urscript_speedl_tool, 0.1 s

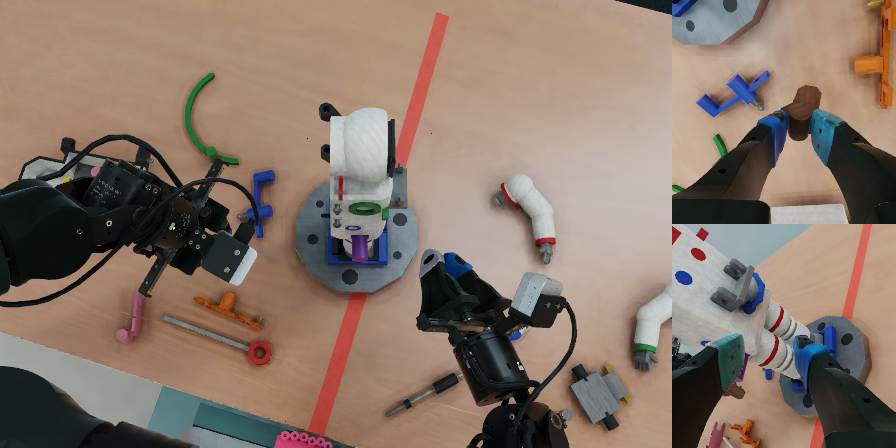R 112 750 206, -33 18 93, 68 73 11, 30. L -139 822 249, 33 94 7, -50 24 -83, 13. Camera 912, 0 95 31, 100 0 0

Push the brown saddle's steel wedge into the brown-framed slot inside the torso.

speedl(in_tool([0.000, 0.000, 0.000, 0.00, 0.00, 0.00]), a=5) # right
rq_move(173) # right
speedl(in_tool([0.111, -0.119, -0.088, 0.51, 1.05, -0.90]), a=5) # left
rq_move(255) # left
